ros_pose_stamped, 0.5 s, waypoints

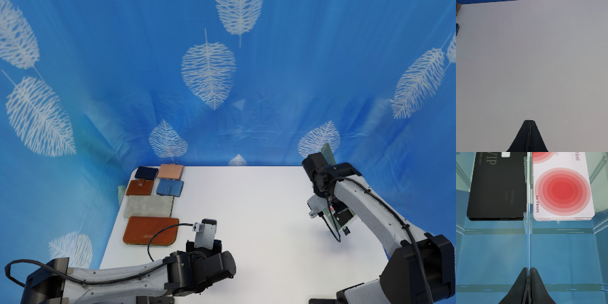R 302 -342 174, 24 -63 -74, 94 35 0, 2. L 189 102 127, 81 -8 -58, -10 -100 -1, 0. Camera -66 20 864, 63 3 -78, 2 -100 -2
right_pose: {position: {x: 0.3022, y: -0.3425, z: 0.1739}, orientation: {x: 0.532, y: 0.765, z: -0.207, w: 0.299}}
right_gripper: {position: 0.0019}
left_pose: {position: {x: 0.1894, y: 0.1024, z: 0.1274}, orientation: {x: 0.887, y: -0.045, z: 0.459, w: 0.020}}
left_gripper: {position: 0.0000}

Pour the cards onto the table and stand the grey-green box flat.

right_pose: {position: {x: 0.2863, y: -0.3246, z: 0.1735}, orientation: {x: 0.492, y: 0.697, z: -0.305, w: 0.424}}
right_gripper: {position: 0.0000}
left_pose: {position: {x: 0.1896, y: 0.1023, z: 0.1276}, orientation: {x: 0.887, y: -0.044, z: 0.460, w: 0.019}}
